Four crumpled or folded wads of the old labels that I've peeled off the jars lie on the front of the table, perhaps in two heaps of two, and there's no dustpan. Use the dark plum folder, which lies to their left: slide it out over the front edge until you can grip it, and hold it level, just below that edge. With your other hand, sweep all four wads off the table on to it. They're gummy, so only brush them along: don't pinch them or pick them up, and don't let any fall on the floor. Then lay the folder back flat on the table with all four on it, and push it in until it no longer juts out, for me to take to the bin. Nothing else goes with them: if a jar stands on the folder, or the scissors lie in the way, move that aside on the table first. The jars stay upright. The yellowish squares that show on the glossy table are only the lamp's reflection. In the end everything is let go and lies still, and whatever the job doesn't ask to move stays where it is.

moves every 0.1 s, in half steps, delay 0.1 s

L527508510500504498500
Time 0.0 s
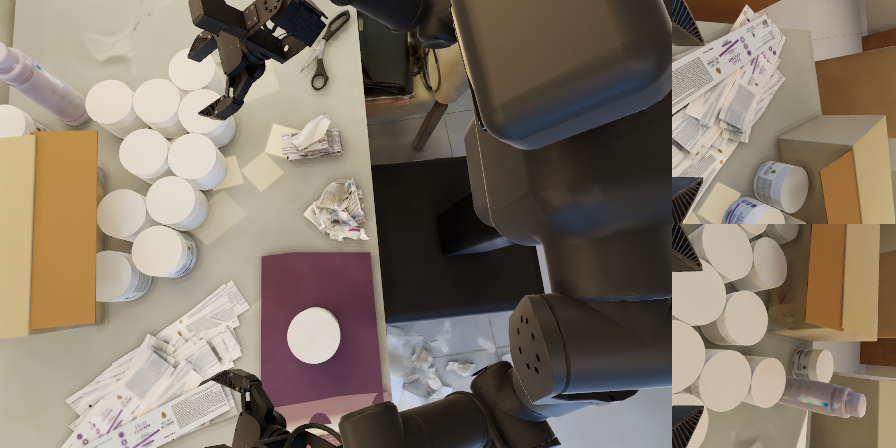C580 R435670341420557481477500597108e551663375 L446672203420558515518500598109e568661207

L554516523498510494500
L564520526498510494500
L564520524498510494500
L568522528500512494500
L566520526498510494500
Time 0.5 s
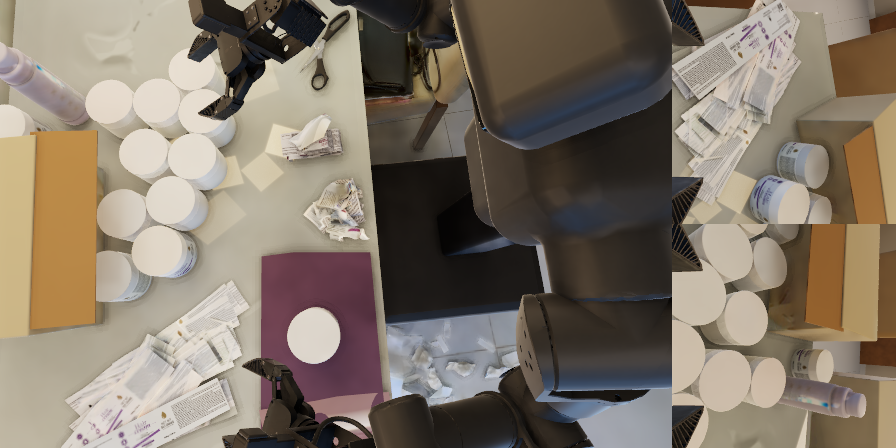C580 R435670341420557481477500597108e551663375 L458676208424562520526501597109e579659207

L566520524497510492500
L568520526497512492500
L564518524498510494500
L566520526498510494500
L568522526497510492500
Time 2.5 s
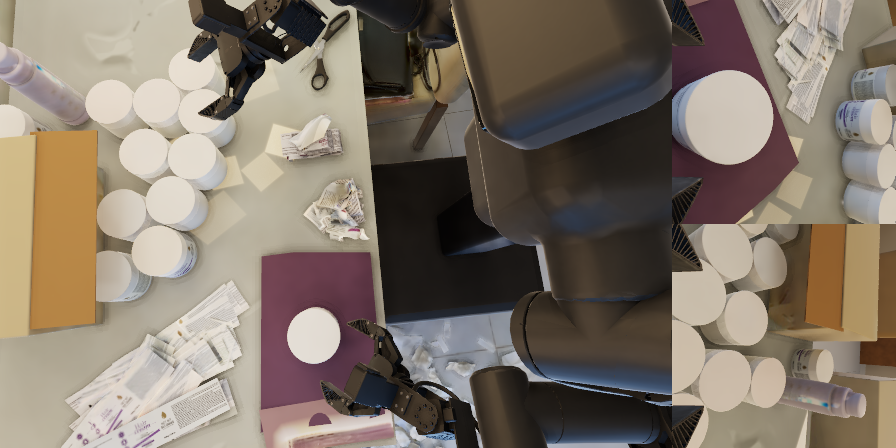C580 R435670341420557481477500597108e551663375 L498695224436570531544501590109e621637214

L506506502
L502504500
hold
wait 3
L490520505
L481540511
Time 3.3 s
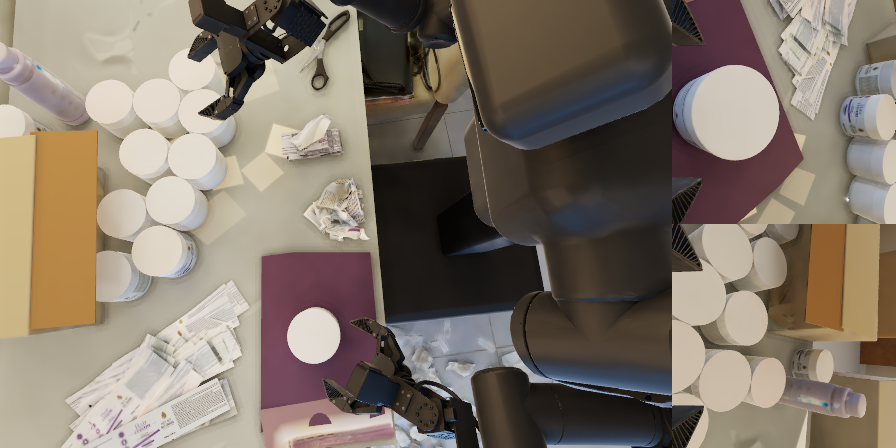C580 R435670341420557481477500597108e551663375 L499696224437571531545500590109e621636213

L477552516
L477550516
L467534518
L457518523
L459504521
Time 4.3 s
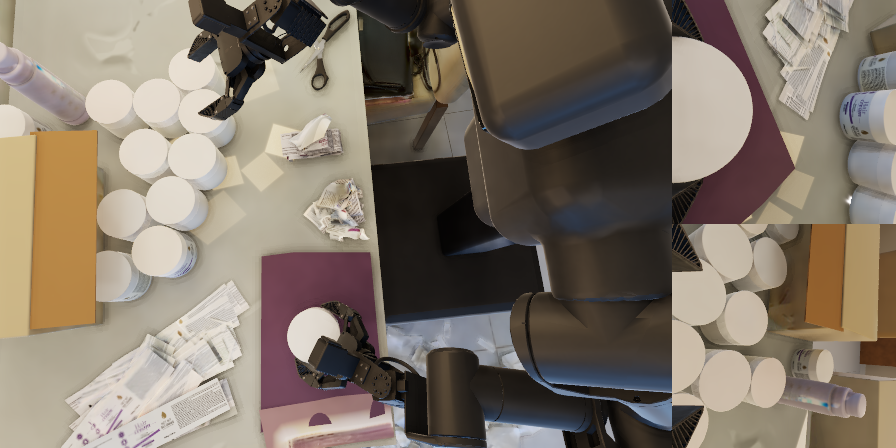C580 R435670341420557481477500597108e551663375 L485707232437571532545500589107e607649210

L500502498500498500476
L502502500500500500481
L502502500500500500481
L502502500500500498481
L502490500
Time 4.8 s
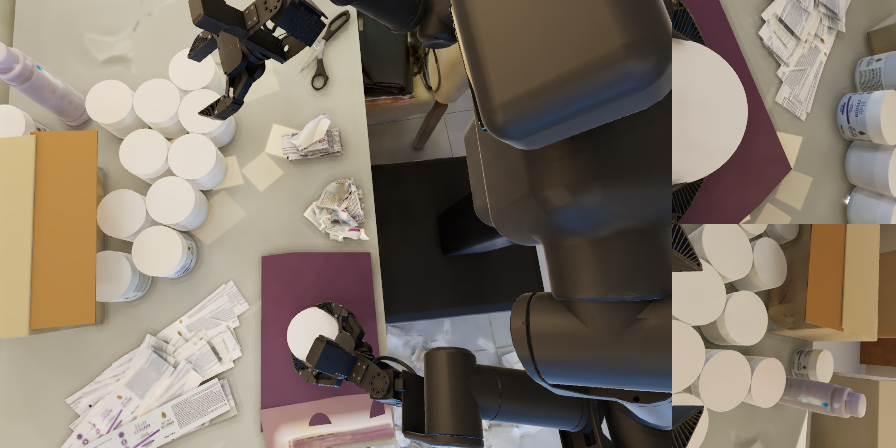C580 R435670341420557481477500597108e551663375 L484707232436570531545500589100e606649210

L502478500
L498450500
L492426503
L488440503500500506490
L488470503500500506490
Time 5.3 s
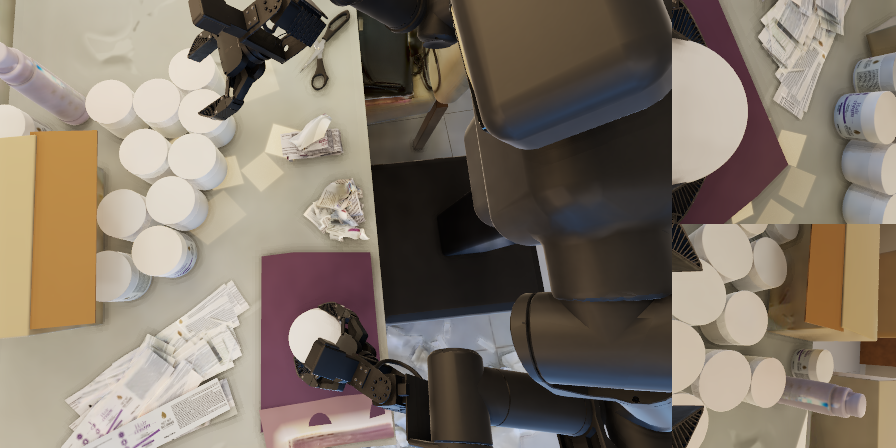C580 R435670341420557481477500597108e551663375 L486700232438572531544499590100e606649209

L494488502
L494490502
L494490502
L492490505
L494492502
L496492502
L498496502
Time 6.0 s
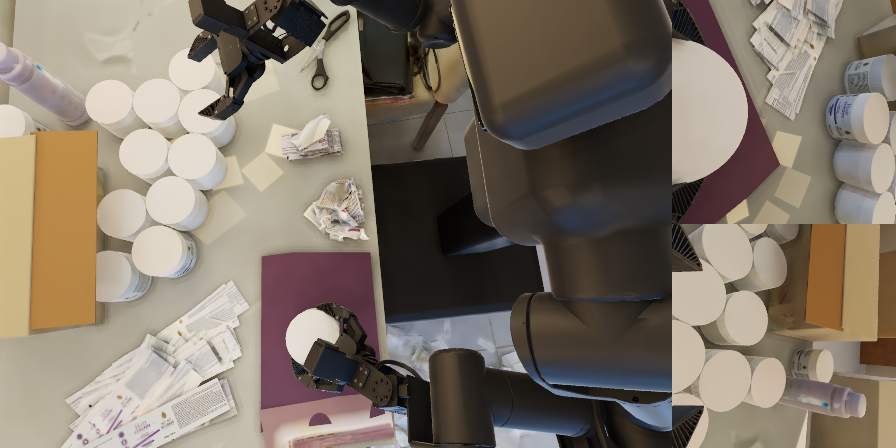C580 R435670341420557481477500597108e551663375 L485698232437571531544500590100e605650209

hold
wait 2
L477500520
L454500539
L441498550
L458498533
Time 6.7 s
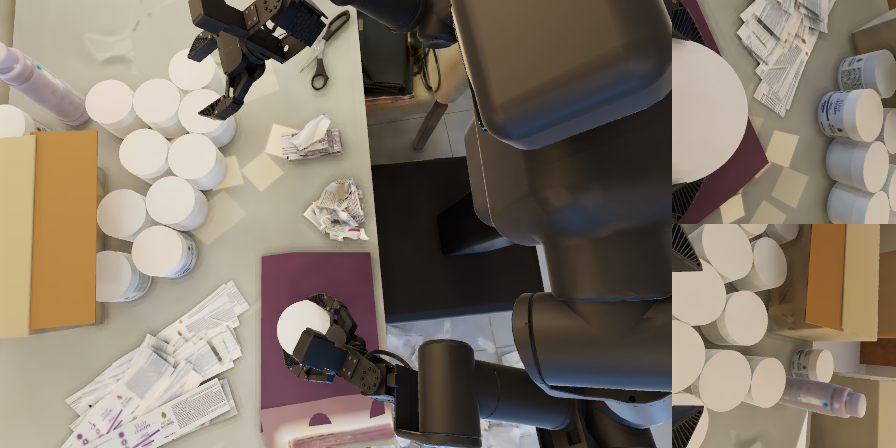C580 R435670341420557481477500597108e551663375 L479697237437571531544499590100e599654210

L458500533
L450504537
L441500550500498502490
L458498533
L460500535
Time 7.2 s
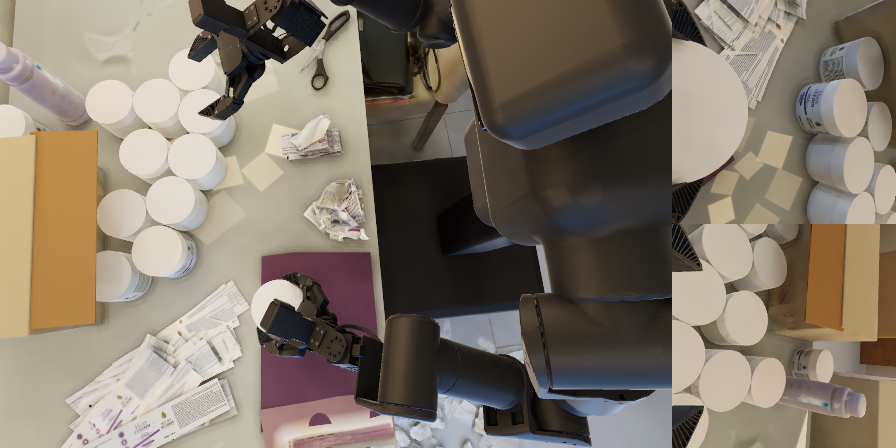C580 R435670341420557481477500597108e551663375 L468697247436570531543500590100e584661213

L452504537
L441498552
L460498535
L460498533
L452504535498498498490
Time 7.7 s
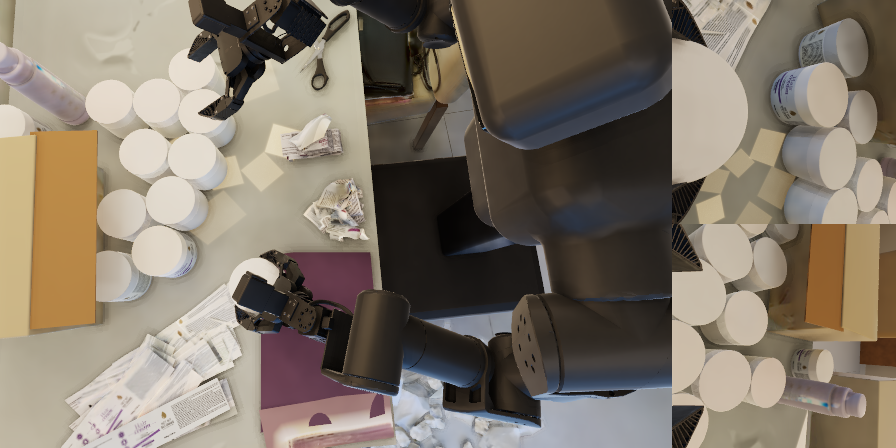C580 R435670341420557481477500597108e551663375 L458697256436570531543500590100e572665218

L441500550
L458498535
L460500533
L452504535500496500490
L443502550e438496526
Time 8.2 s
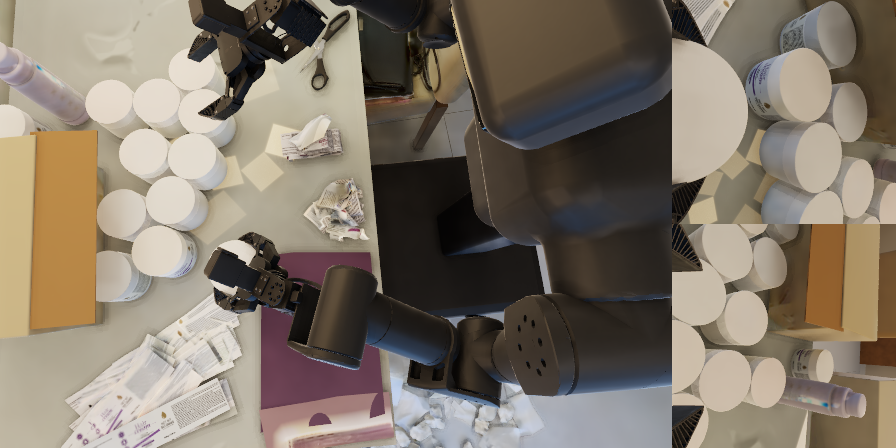C580 R435670341420557481477500597108e551663375 L446698265436571530542500591100e558667225

L460500535e454494507
L466520524
L464542524
L464556534
L477544520
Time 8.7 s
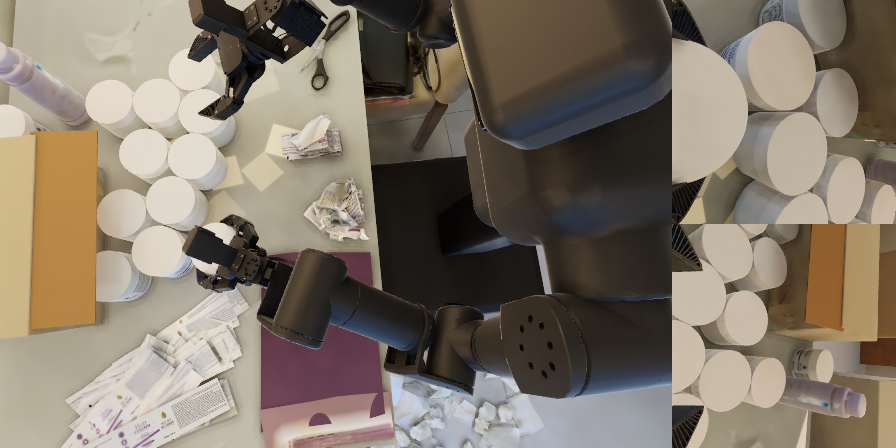C580 R435670341420557481477500597108e551663375 L436704274435570530541500591100e550666229

L490534505e491496485
L498520498498500500505e495496480
L500508494
L500502496
L500502496
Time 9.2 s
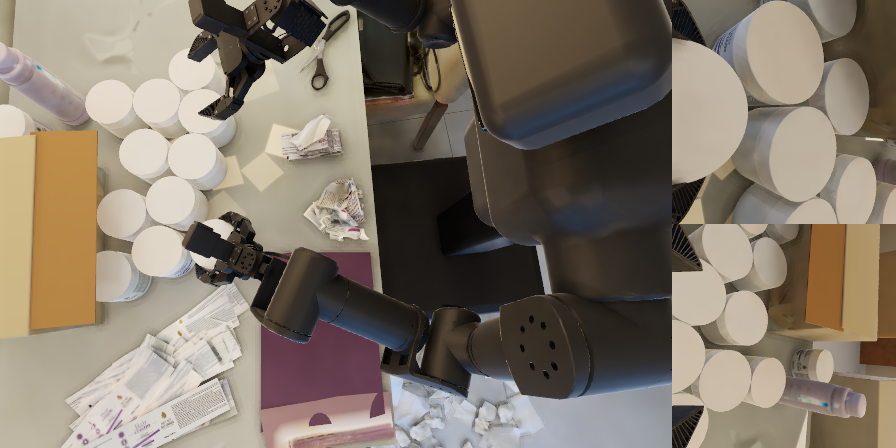C580 R435670341420557481477500597108e551663375 L434709276435570530541500591100e548666229

L500502496
L500502496498500498514
L500502496500500498509
L500502498500500500507
L504506500
L506508500
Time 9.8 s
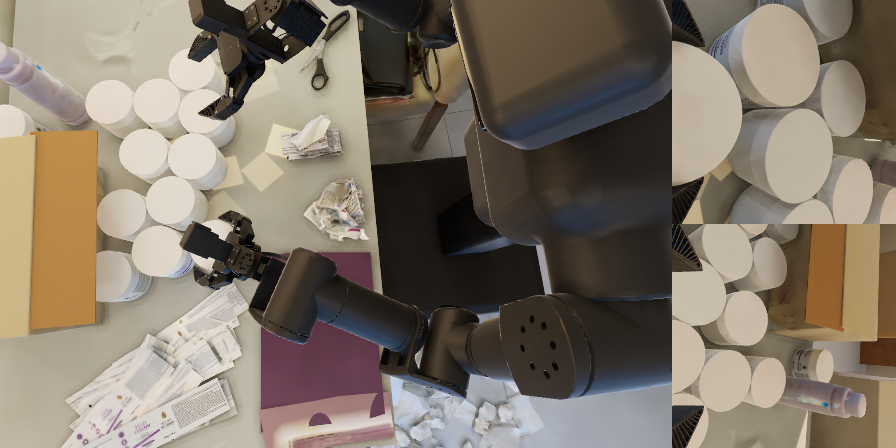C580 R435670341420557481477500597108e551663375 L433708276435570530542500591108e548665229

L504506500
L504506500
L514480493
L523454488
L529416482
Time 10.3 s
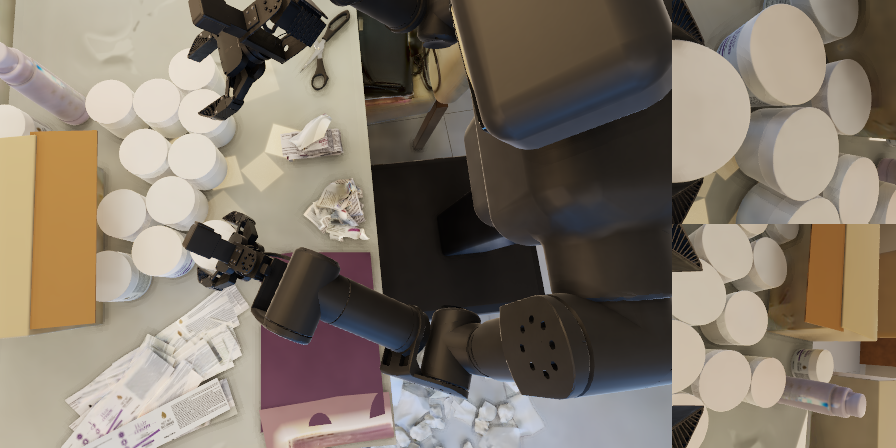C580 R435670341420557481477500597108e551663375 L436707275436571529542500591108e549665228

L537398480
L538424463
L539460451e529496452
L548488441e542494443
L529492456
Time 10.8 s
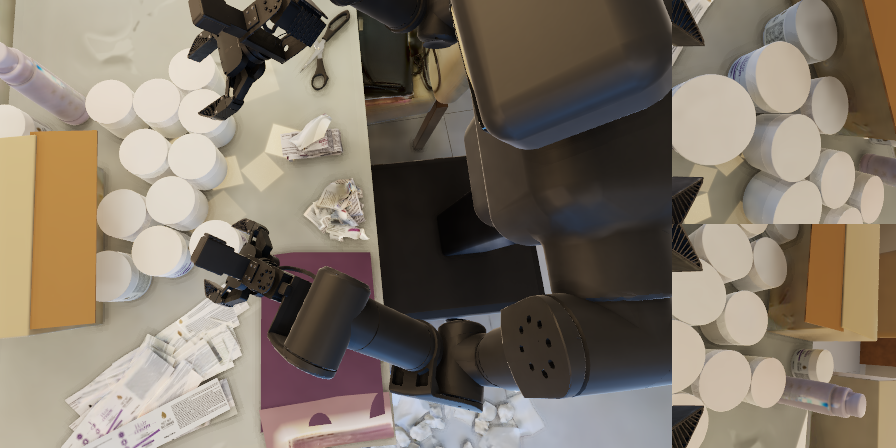C580 R435670341420557481477500597108e551663375 L446691267436571530542500591108e552665223

L529496460502496498500
L537500451506494496500
L542502435506490496500
L527502458504494496500
L520504463509486491491e511498491
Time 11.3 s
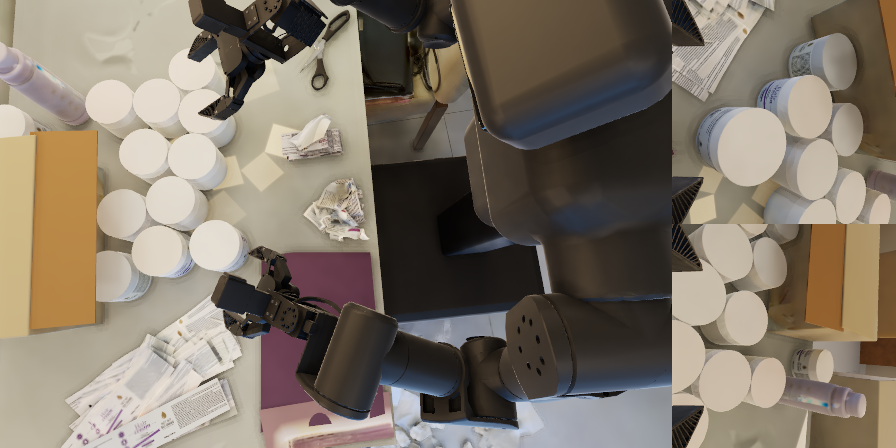C580 R435670341420557481477500597108e551663375 L454691254436572528537497593108e561665216

L517506457517476485491e503494482
L510510441519468481485
L506510441521468481489
L499510448521466481486
L497512458521468481490
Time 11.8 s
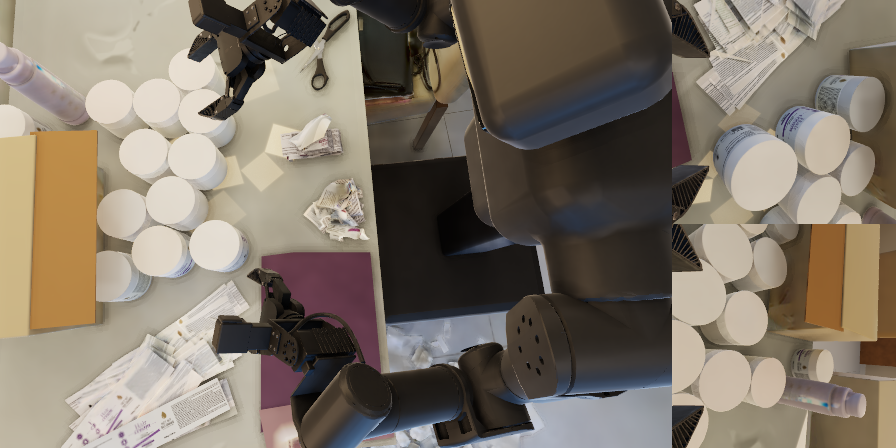C580 R435670341420557481477500597108e551663375 L458693245441576526516479597093e562664214

L496510468521470483487e484502507
L494510468521470483491e493496488
L494510470521470481487
L494512470521470481490
L494512474521472483486e506488466
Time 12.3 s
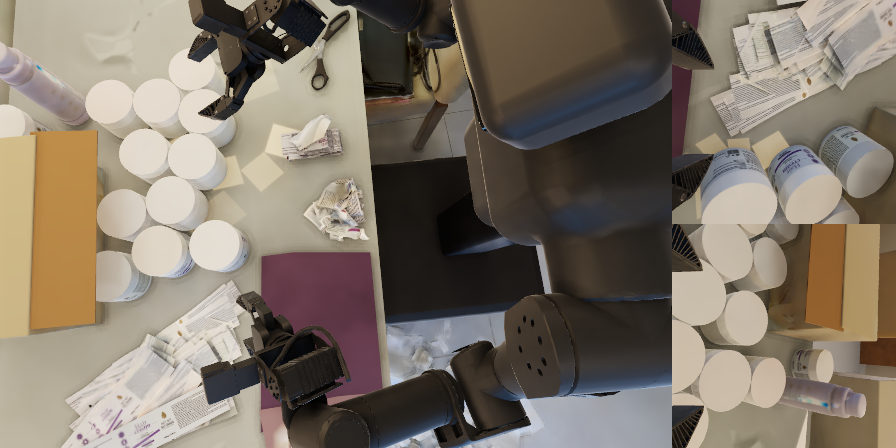C580 R435670341420557481477500597108e551663375 L458696237447581525485462591076e559664214

L494510472519472483490e509484455
L500514470519472481487
L498516476521472481491
L496516472521470481487
L492514474521470481490e500488474
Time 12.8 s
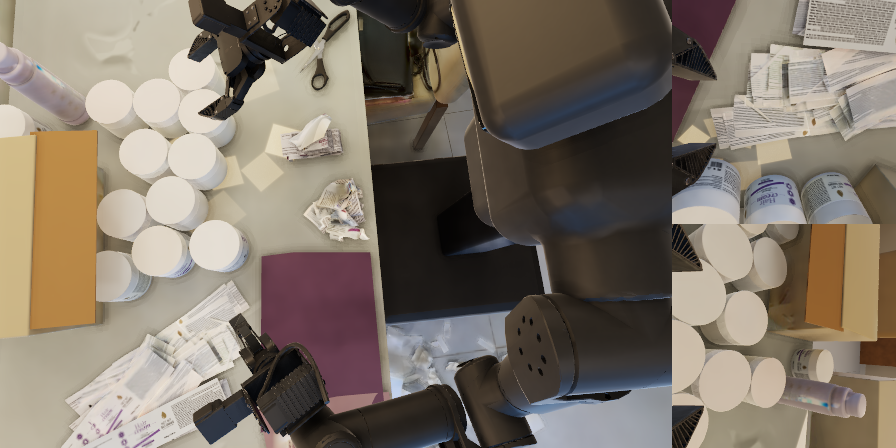C580 R435670341420557481477500597108e551663375 L457699230454585527456452576059e560662209

L490518473521470481487e502484466
L492528468517472481491
L489534481513482487491
L483530491508490495494
L486526495504496498500e495488478
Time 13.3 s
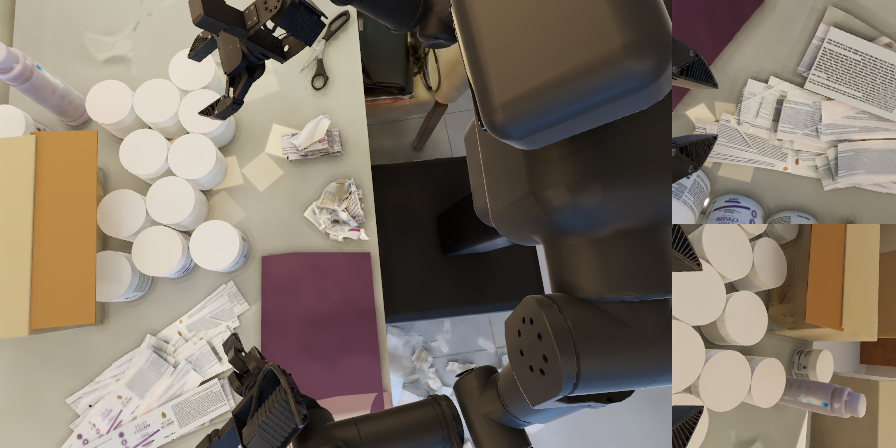C580 R435670341420557481477500597108e551663375 L454705223460587530435450557043e559660205

L490520499e496486474
L493518492500498498500
L492516497
L492512497502496498500
L492512499
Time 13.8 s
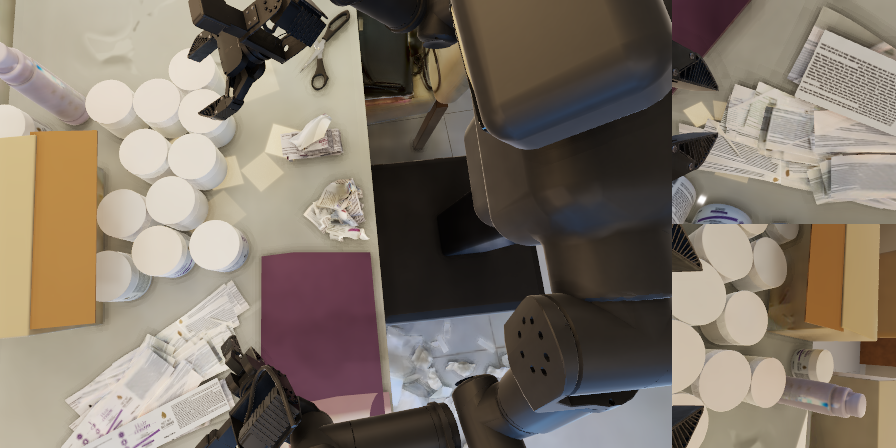C580 R435670341420557481477500597108e551663375 L452710222461587531433450555041e558658203

L492512499e495494490
L492510501502498500500e497492488
L496504498
hold
hold
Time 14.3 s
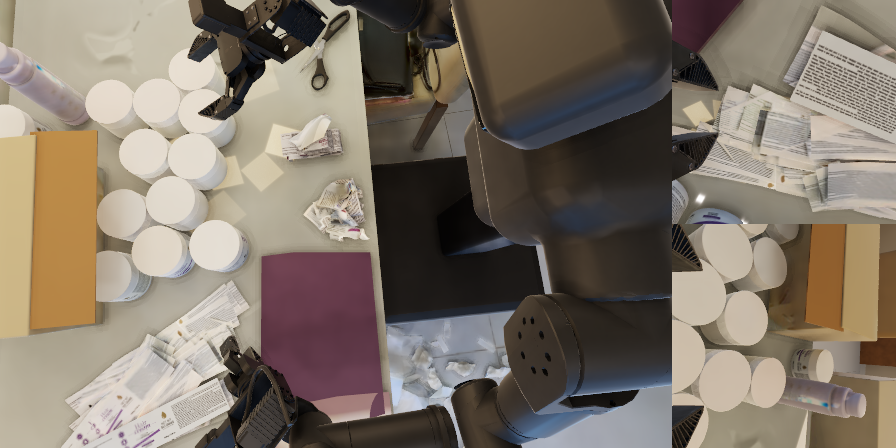C580 R435670341420557481477500597108e551663375 L451713222461587531432450554041e557658201

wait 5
L500506500
L500512500
L502514498
L502512500
L502512500
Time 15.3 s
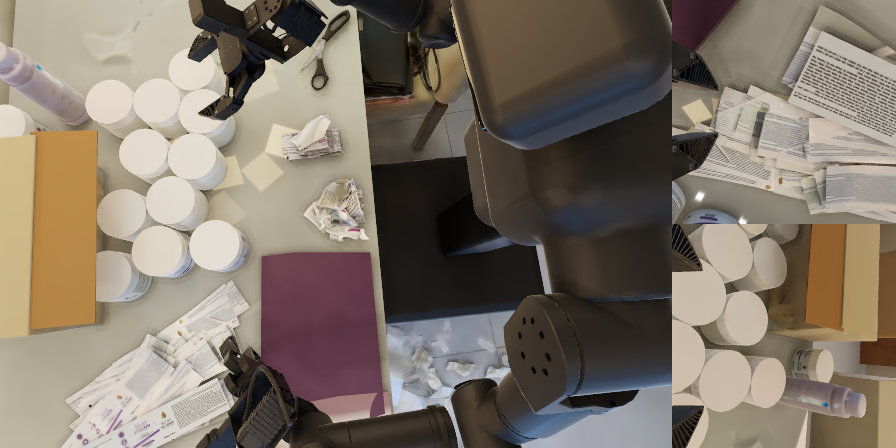C580 R435670341420557481477500597108e551663375 L451714222461586531432450553041e557658201

L502512502
L502512502
L500514502
L500514502
L500500500
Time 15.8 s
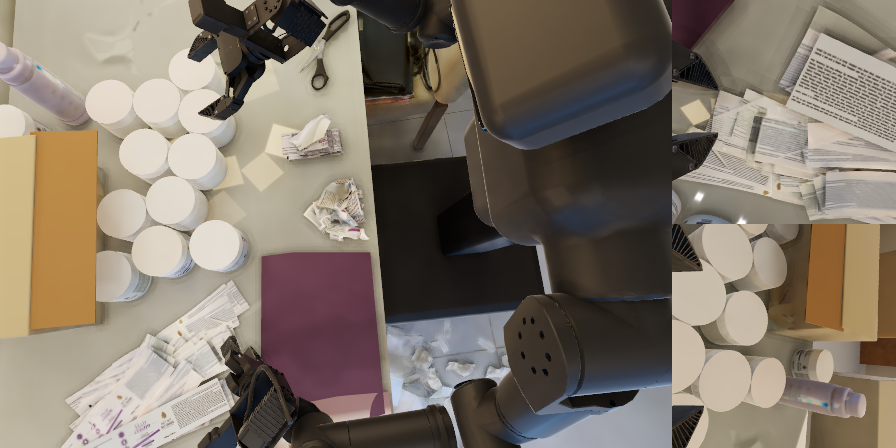C580 R435670341420557481477500597108e551663375 L450716222460586531432449553041e556658201

L500500500500500500500
hold
hold
hold
hold
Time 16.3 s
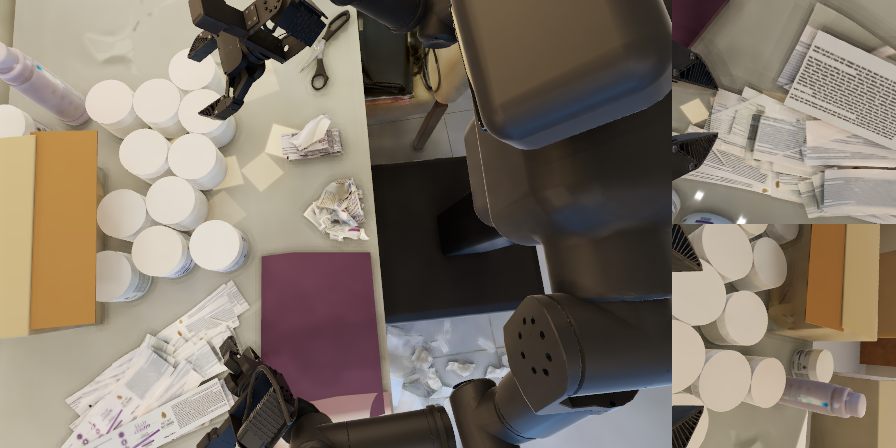C580 R435670341420557481477500597108e551663375 L450716222460586531432449553041e556658201

L514500501
L526498502500500498500
L540498503
L548498505
L556500502
L556502502
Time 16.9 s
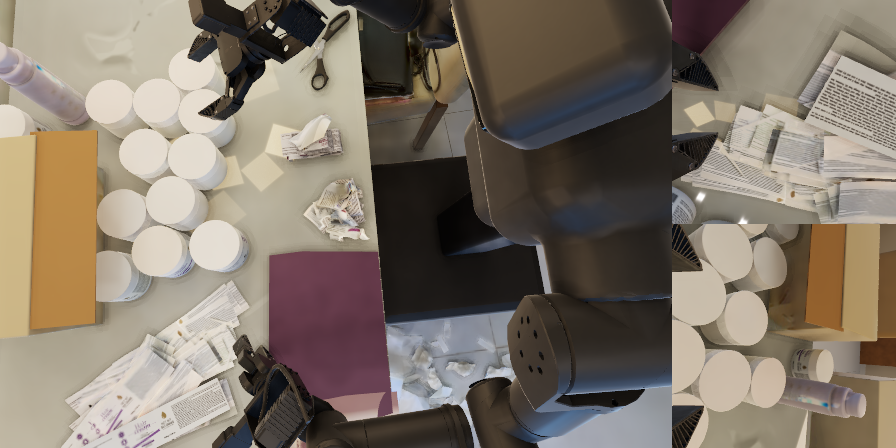C580 R435670341420557481477500597108e551663375 L458716222460586531432449553041e564658202

L556502502
L556502504
L556502504
L556500504
L548476499502500502500
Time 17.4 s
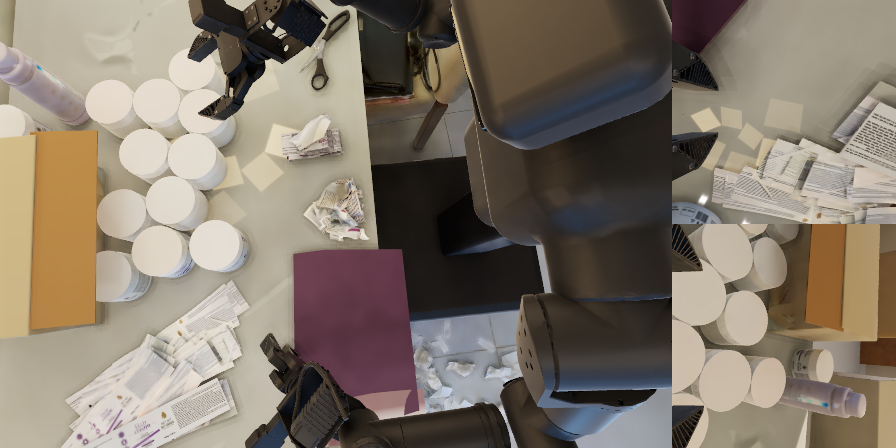C580 R435670341420557481477500597108e551663375 L471716223460586531432450553041e577657202

L542452497504502506500
L551462489509500513500
L567486484511500515500
L581504479511498513500
L551502485507498510500
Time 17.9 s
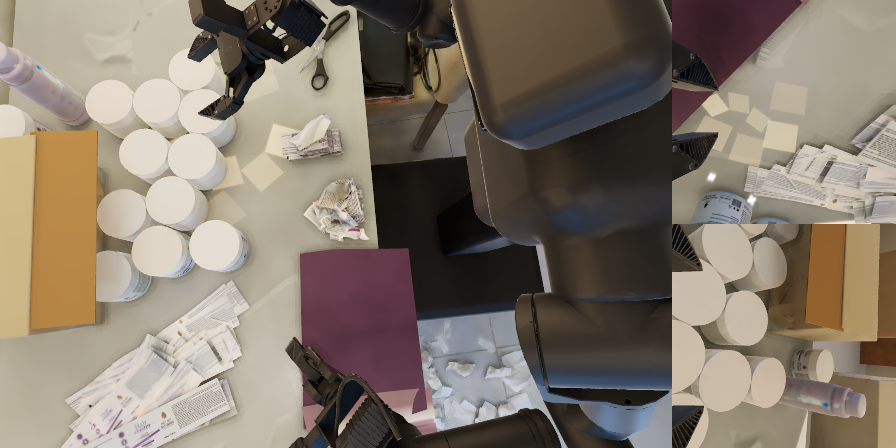C580 R435670341420557481477500597108e551663375 L484709222452579538438439549041e593653204

L553502484509498509500
L561496488511500515500
L579504479511498513500
L551504485507498508500
L551504483509498507500
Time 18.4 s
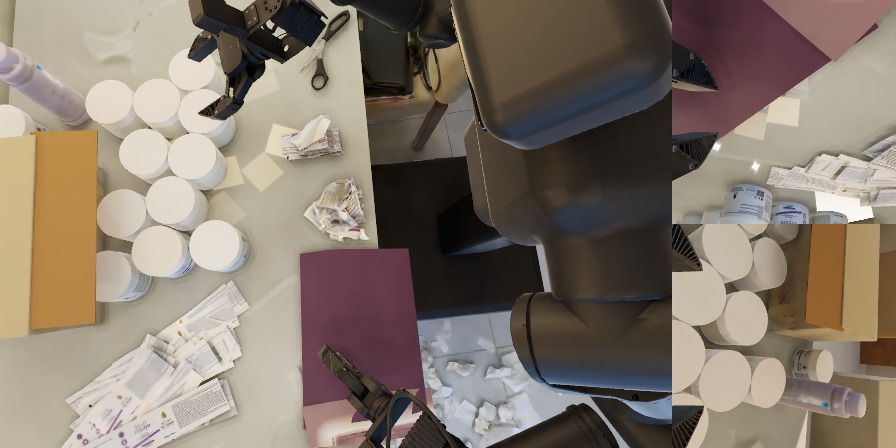C580 R435670341420557481477500597108e551663375 L499709218443569544446428543041e607648209

L559496486511500515500
L579504477513498513500
L549502485509498507500e536464494
L549502485507498508500e539454485
L563500490509502513500
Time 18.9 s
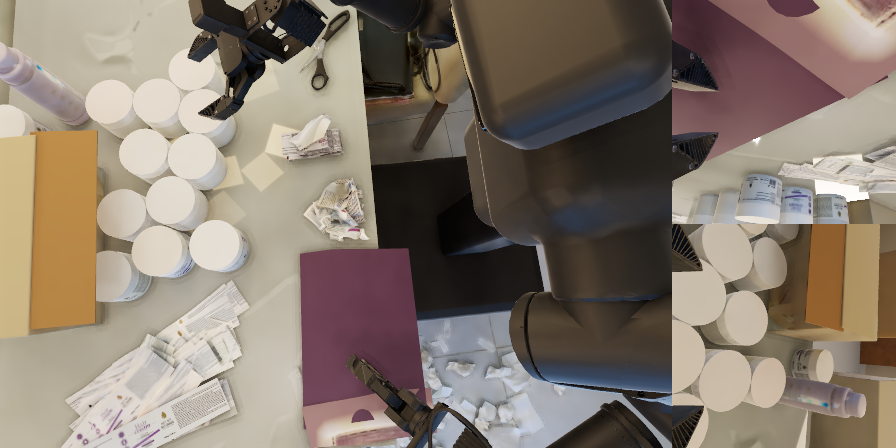C580 R435670341420557481477500597108e551663375 L511708215435558550454418535041e615643213

L579502485513500513500
L549502487509498507500e526464492
L549502487507498508500e525458486
L561498490511502513500
L579506485513500513500
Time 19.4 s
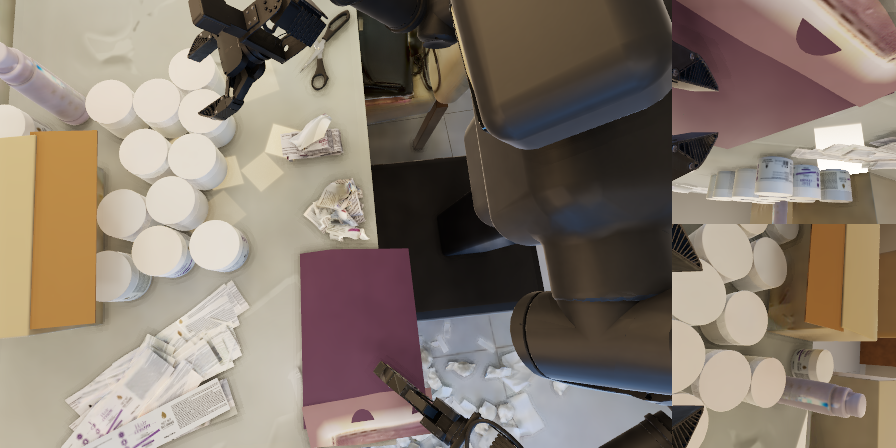C580 R435670341420557481477500597108e551663375 L525707212429544554465410528041e622634211

L549504489509500507500
L551506491509500507500
L559498488511500515500
L577506485513498513500
L547504491507500508500
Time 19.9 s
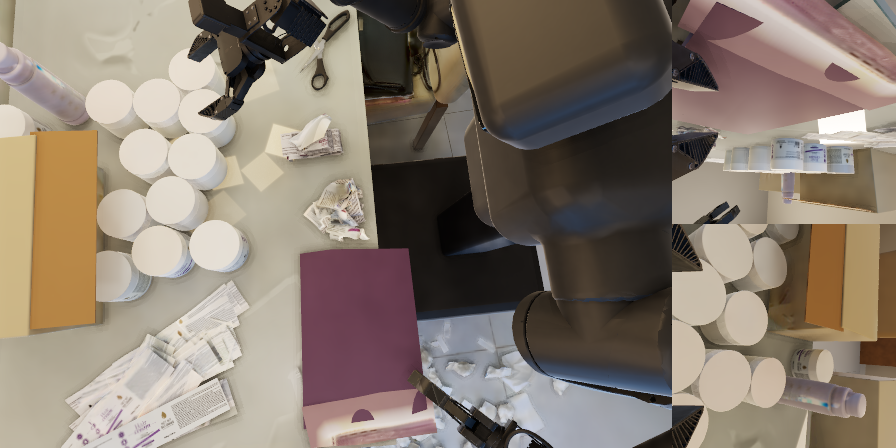C580 R435670341420557481477500597108e551663375 L540706209424529558477404518041e625628210

L547510491509500509500
L555510488513500517500
L563520488513500515500
L532514494507500508500
L508526497506500506500
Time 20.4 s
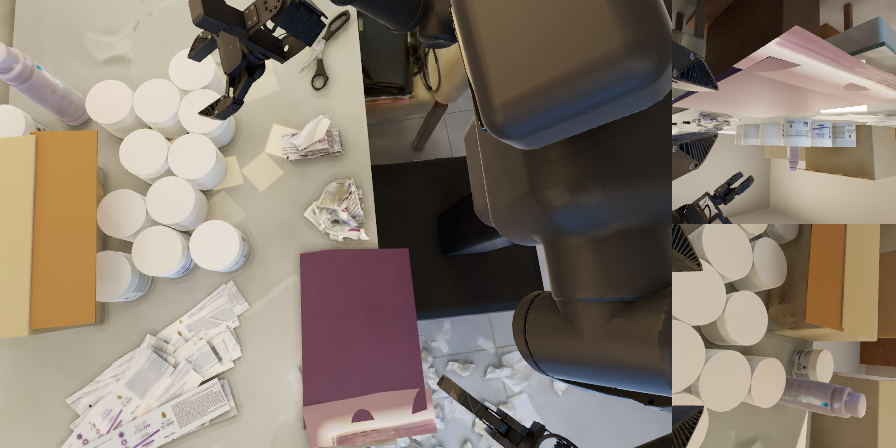C580 R435670341420557481477500597108e551663375 L554708206421514560489401509041e623629207

L498532500507500510500
L496536500507500510500
L496528500505500508500
L496522498504502506500
L498518500504502506500
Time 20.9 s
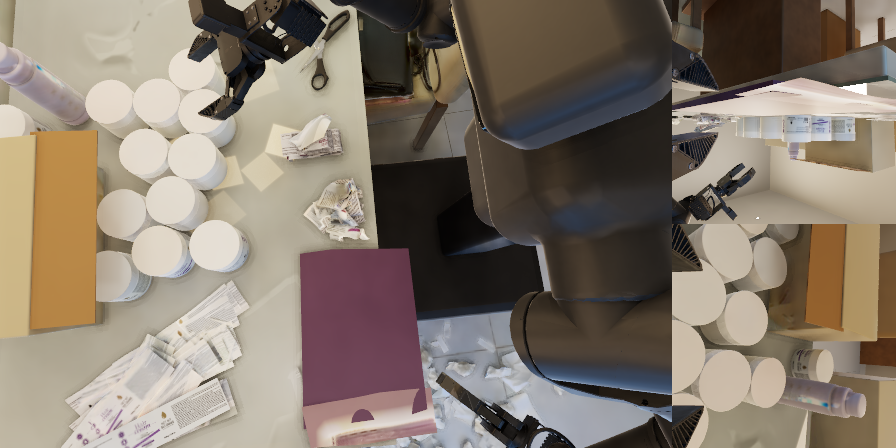C580 R435670341420557481477500597108e551663375 L555714206420506560495400503041e617637206

L496518500
L496518500502500504500e477514485
L498514498502500506500e475514484
L500514500
L498510502
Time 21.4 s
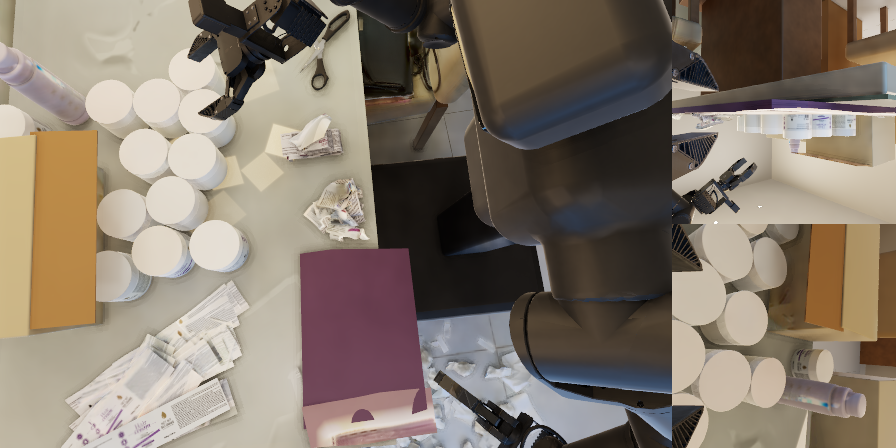C580 R435670341420557481477500597108e551663375 L555718205420501560499400501041e611641203

L496504500
hold
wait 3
L471500510
L447500520502498500500
L457494515
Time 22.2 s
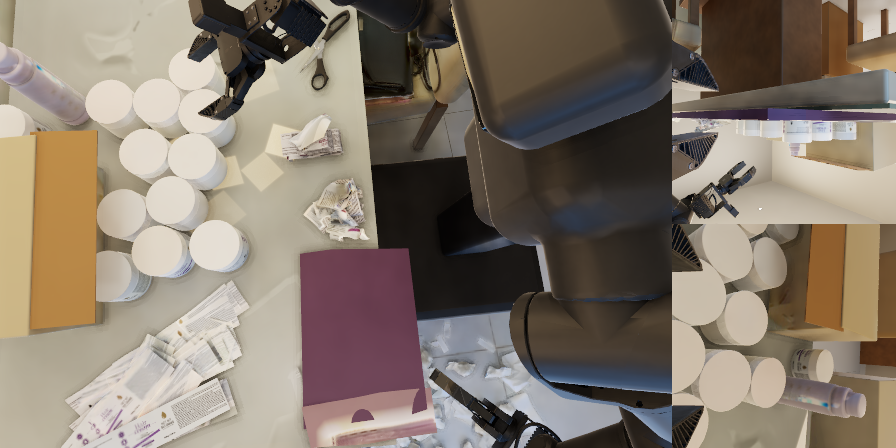C580 R435670341420557481477500597108e551663375 L552720207420502561499400501041e610642203

L463496514
L461498513
L459496515
L469496510
L475496512
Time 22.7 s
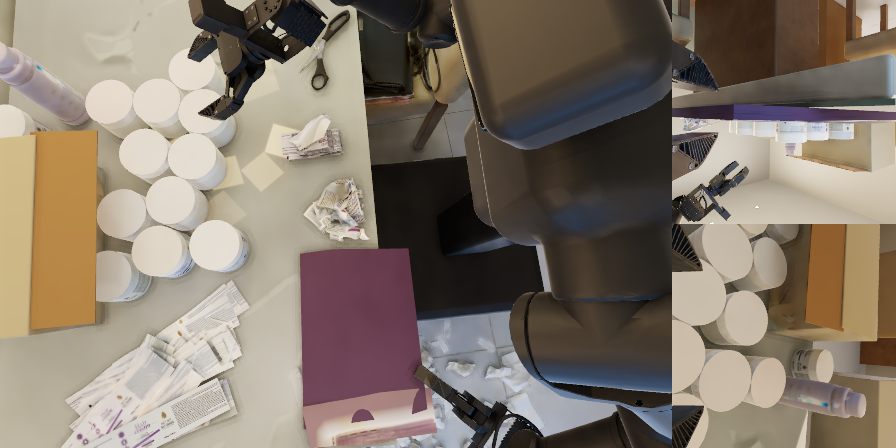C580 R435670341420557481477500597108e551663375 L542719210420501560499400500041e610643205

L481498511
L483498511
L488498507e502496494
L494498502500498502460e501494492
L502500502500500500460
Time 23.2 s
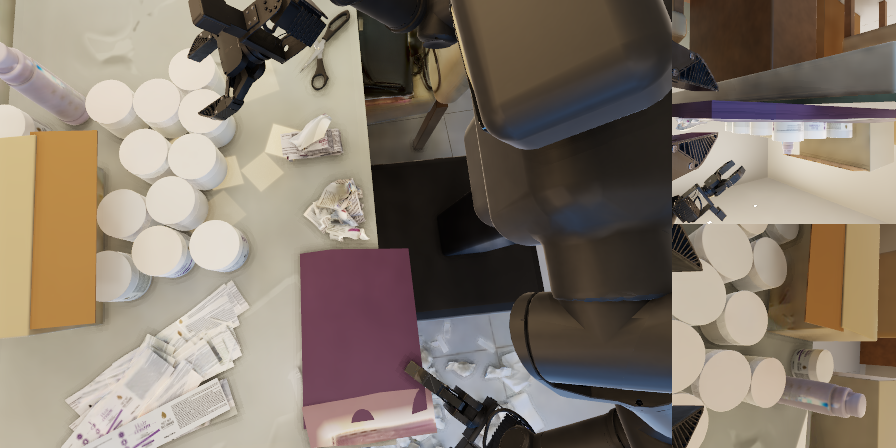C580 R435670341420557481477500597108e551663375 L538719212420500560500400500036e610644205

L502502502500500500470
L500500500500500500490
L500498500500500500491
L500498500500500500491
L500500500500500500491
L500488500
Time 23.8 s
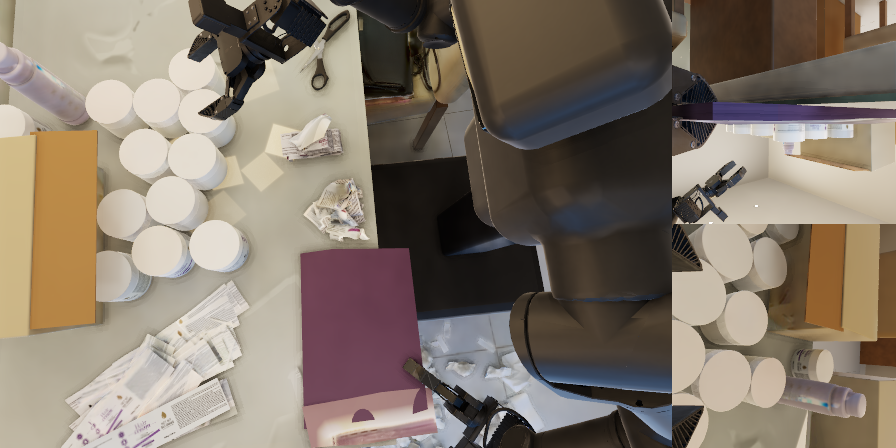C580 R435670341420557481477500597108e551663375 L538719212420500560500400500011e610643204

L500478500
L500480498
L500492500
hold
hold
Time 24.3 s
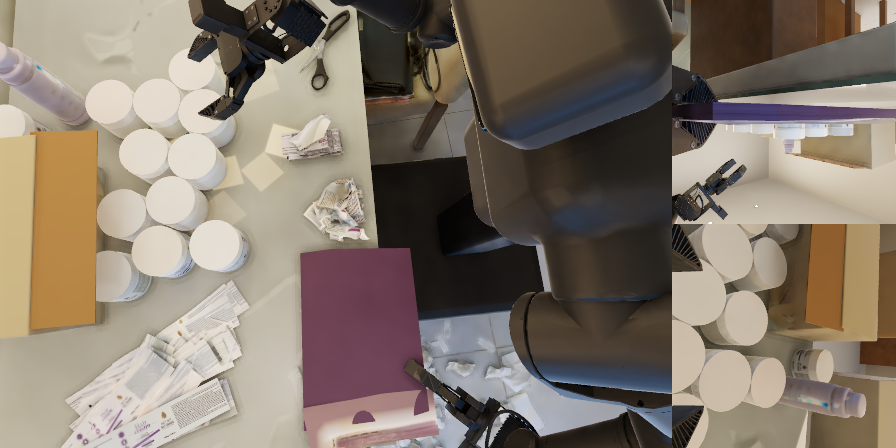C580 R435670341420557481477500597108e550663374 L538717212420501560500400500011e612641204

hold
R515510489499506492493 L528496502
R533520478497512484493 L558496502
R536516464495512482494 L578502505
R521508481497508488500e482498493 L554504504
R521516487497510486492e484498497 L554502504
R531520480497512482492 L564498504
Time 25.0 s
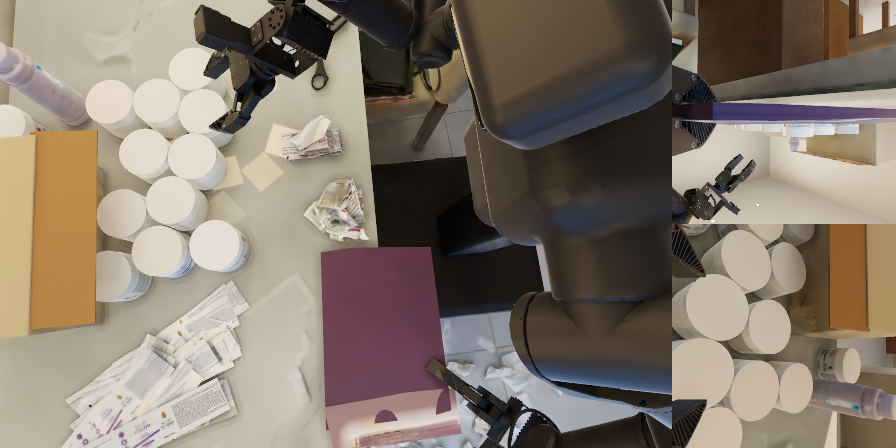C580 R442674336426566487486504599101e547665366 L551716213420500560500400500011e615638206

R536524468497512478493 L580502505
R522516474497508486500e494500494 L554502504
R522518472497508488492e501496522 L553502507
R535522478499510484493 L563500510
R544528465497510478494 L579504513
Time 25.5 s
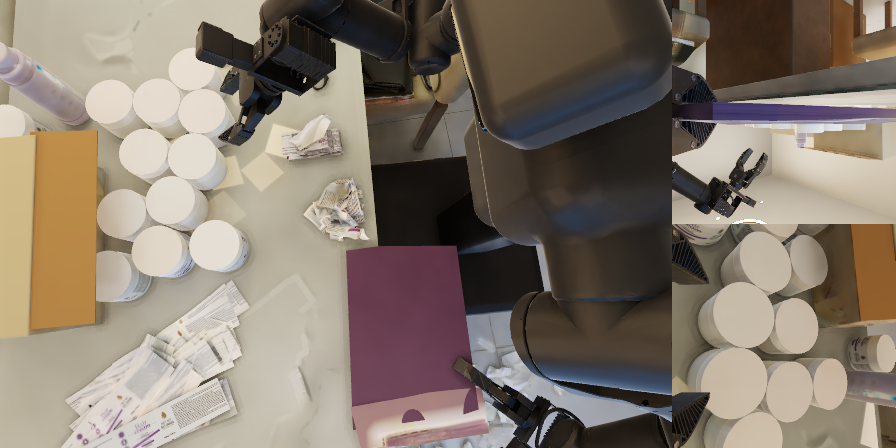C580 R449678330435576492498508600091e544664366 L565715214420499560501400500011e618636207

R533524486503506486500e462434649 L553502511e504492498
R535524484505504486491e438414628 L549504519e506492502
R538524475501508482492 L560504528
R538524475503510480493 L573506537502498498491
R527514484503504488500e431428541 L548504525
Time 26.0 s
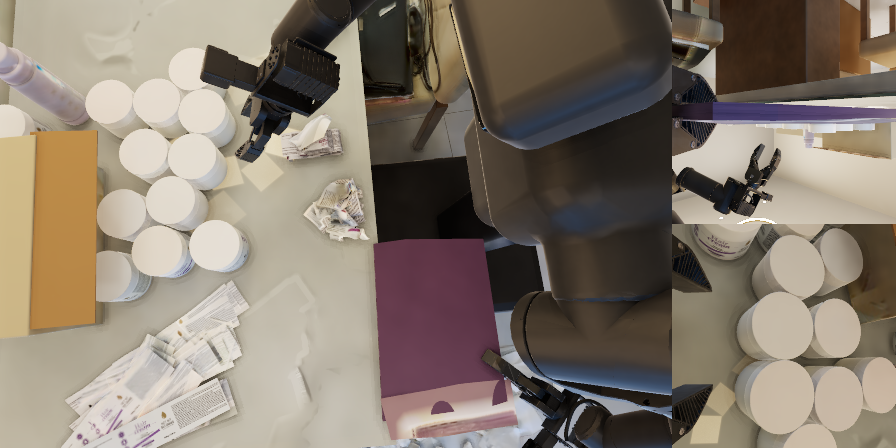C580 R458684324448585496510511599081e532647395 L580716218420500560501400500011e620636209

R529514482503506486492 L526504524
R546524467499514478492 L512504525500498500491
R534518476501510484494 L508504524
R534518476501510484490 L508504526500496500491
R544524467498516476492 L508504526
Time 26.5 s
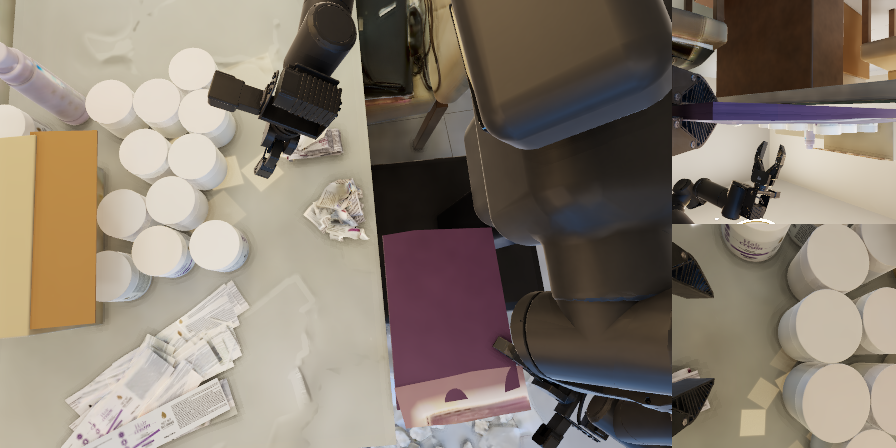C580 R468690318462593499521509597072e514631399 L585717224418500557500400500011e621636212

R534520472499510482494 L509502521
R532518472499510484490 L504512532
R548528467498516476491e461488460 L499522546
R538520471499512482493e466486466 L497520542
R534520472499512482490 L497520540e494512506
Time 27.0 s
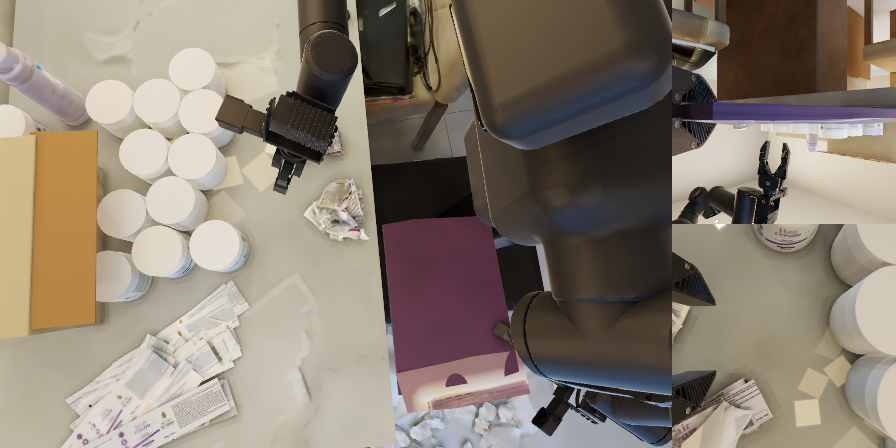C580 R478696311480598501534506594060e504626392 L586719230418500557500400500011e622637216

R544526465496516476492 L497524546e491514509
R538522469497512480494 L499518542
R511536489499510486494e485492483 L495508548
R490554501499510488495e483484491 L494502565
R480546507501506492500 L498496562
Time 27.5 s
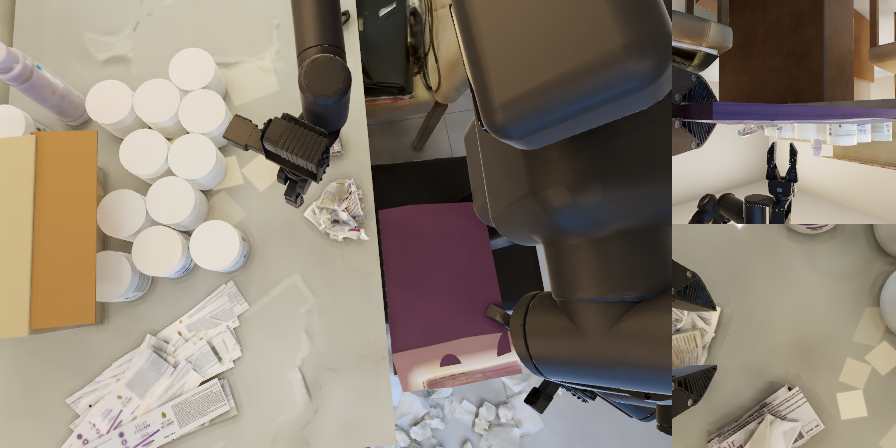C580 R486702304497600500544502590050e501628385 L585724240418501557500400501011e621640219

R490520505 L500496560
R496504500 L496500566
Re482472495 L496498562e509494511
Re478466495 L496496560e507494508
R494496502 L499496570
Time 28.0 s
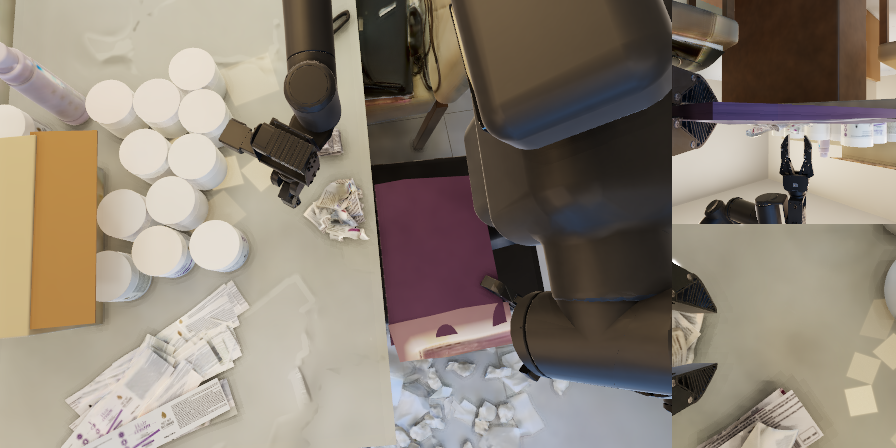C580 R484708305501600500547500588047e498625384 L583724256417500556500400501011e624638226

L498496562
L498496560
Re482470493 L498498558
Re480464493 L496496560e501502512
R494496502 L498498536e498504496
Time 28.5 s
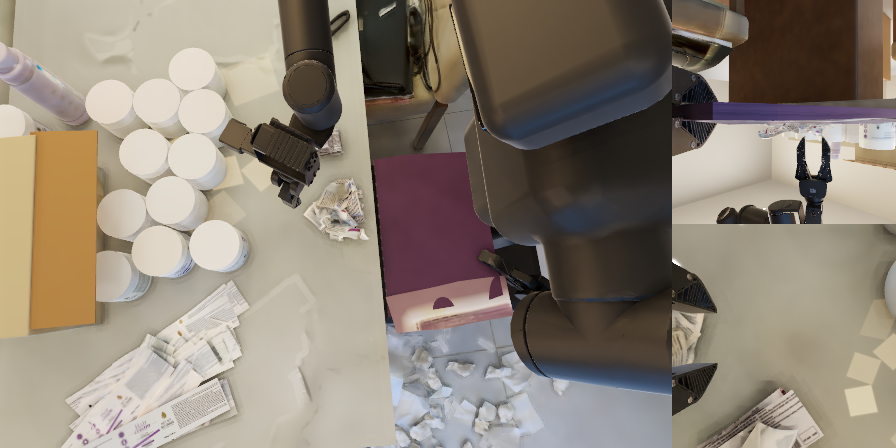C580 R485708305501600500547500588047e496622383 L582724270418500557500400500011e625638231

L500498530
L500500530
Re488478495 L498498532
Re488478495 L498498528
L497498522e496506494
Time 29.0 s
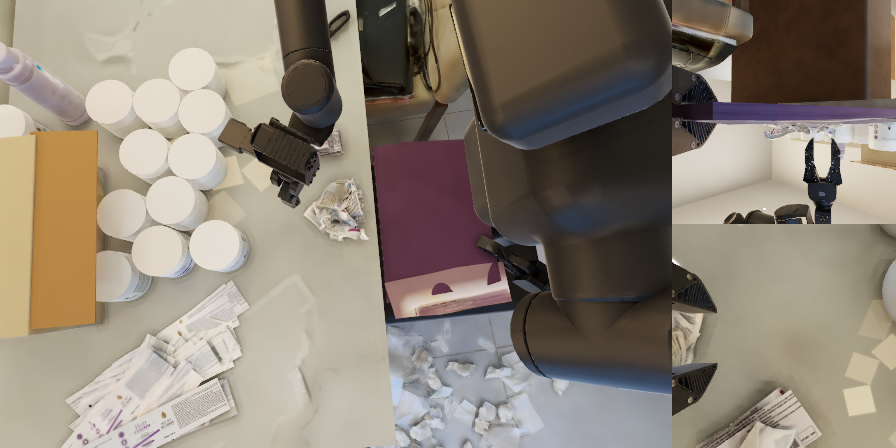C580 R484708305500600500547500588047e495619383 L582724278418500557500400500011e625639232

L499498520e493506490
L501498520
L501500520
L499500516
L499500514
